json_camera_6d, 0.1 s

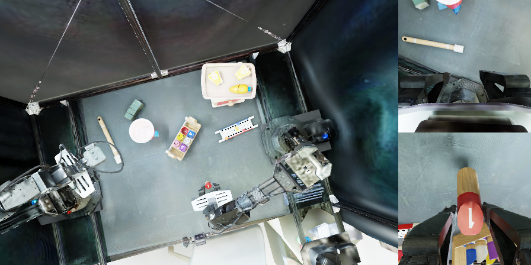R 38 220 910, -9 -24 97, -96 27 -2, 25. L -360 127 740, 8 3 100, 61 79 -7, 45. Camera 1002, 0 -9 -100
{"right": {"position": [0.038, 0.220, 0.910], "rotation": [0.257, 0.931, 0.259, -0.963, 0.270, -0.017], "gripper": 0.025}, "left": {"position": [-0.360, 0.127, 0.740], "rotation": [0.791, -0.610, -0.041, 0.606, 0.792, -0.071], "gripper": 0.045}}

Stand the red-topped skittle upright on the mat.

{"right": {"position": [0.038, 0.221, 0.911], "rotation": [0.255, 0.932, 0.258, -0.963, 0.270, -0.023], "gripper": 0.000}, "left": {"position": [-0.360, 0.127, 0.740], "rotation": [0.792, -0.609, -0.042, 0.606, 0.792, -0.072], "gripper": 0.046}}
